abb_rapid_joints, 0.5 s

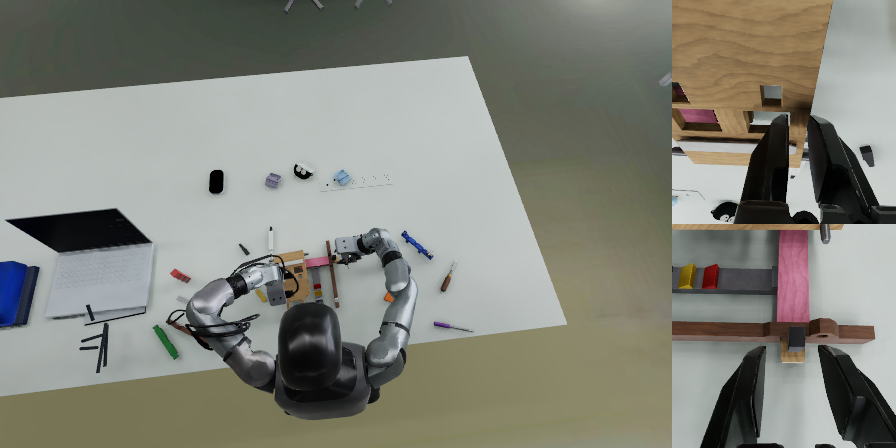R joints -83 -38 97 56 61 -22 67, 327 -64 49, -7 70 -71, 100 10 -1, 34. L joints -110 63 -117 -12 22 -13 -49, 282 137 55, 24 4 -97, -12 99 1, 12. Camera 24 -35 1083, 38 -3 -93, -7 -100 0
T_ROB_R: MoveAbsJ [-82.9,-38.5,97.5,55.8,60.8,-21.9,66.9], vmax, fine, tool0;
T_ROB_R: g_MoveTo 34.0;
T_ROB_L: MoveAbsJ [-109.8,63.4,-117.4,-12.2,21.6,-13.3,-48.8], vmax, fine, tool0;
T_ROB_L: g_MoveTo 11.9;

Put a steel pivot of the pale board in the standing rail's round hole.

T_ROB_R: MoveAbsJ [-83.1,-38.2,97.3,56.3,60.8,-22.4,67.3], vmax, fine, tool0;
T_ROB_L: MoveAbsJ [-109.3,55.1,-114.6,-11.5,19.0,-8.3,-50.9], vmax, fine, tool0;
T_ROB_L: g_MoveTo 0.0;
